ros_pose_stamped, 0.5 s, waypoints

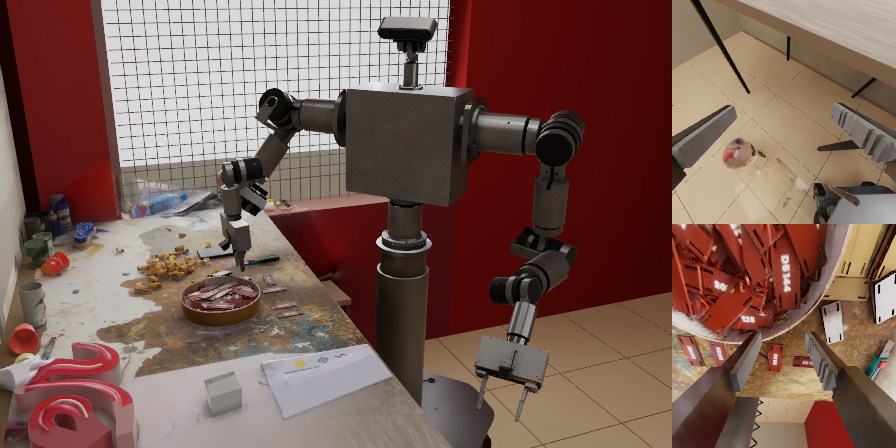R 277 -423 100, -6 4 -100, -58 -82 1, 37. L 503 427 21, 75 -1 -66, -1 -100 0, 78. Base. Camera 1692 667 874, -83 -45 -34, -47 88 0
right_pose: {position: {x: 0.2769, y: -0.4229, z: 0.1002}, orientation: {x: -0.953, y: 0.302, z: 0.036, w: 0.008}}
right_gripper: {position: 0.0373}
left_pose: {position: {x: 0.5030, y: 0.4270, z: 0.0214}, orientation: {x: 0.912, y: -0.004, z: 0.411, w: 0.003}}
left_gripper: {position: 0.0776}
base: {forward: 0.0000, left: 0.0000, turn_left: 0.000}

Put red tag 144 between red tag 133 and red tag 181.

right_pose: {position: {x: 0.3027, y: -0.4436, z: 0.0772}, orientation: {x: -0.956, y: 0.290, z: 0.044, w: 0.013}}
right_gripper: {position: 0.0362}
left_pose: {position: {x: 0.5029, y: 0.4271, z: 0.0214}, orientation: {x: 0.911, y: -0.003, z: 0.411, w: 0.002}}
base: {forward: 0.0000, left: -0.0001, turn_left: 0.000}
